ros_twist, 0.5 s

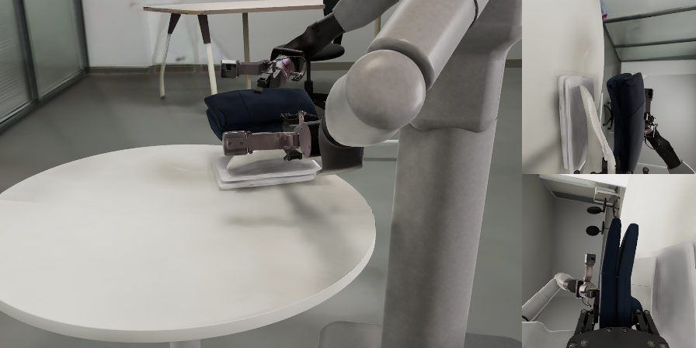R 385 -228 161, 13 98 -15, 8 -16 -98, 41. L 298 -44 136, 41 -86 -30, 14 -27 95, 9. Camera 136 1137 545, 16 -91 -38, -98 -18 0

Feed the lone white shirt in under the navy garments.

right_twist: {linear: {x: 0.000, y: 0.000, z: 0.000}, angular: {x: 0.00, y: 0.00, z: 0.00}}
right_gripper: {position: 0.000}
left_twist: {linear: {x: 0.038, y: -0.075, z: -0.085}, angular: {x: 0.29, y: 0.14, z: 0.00}}
left_gripper: {position: 0.000}
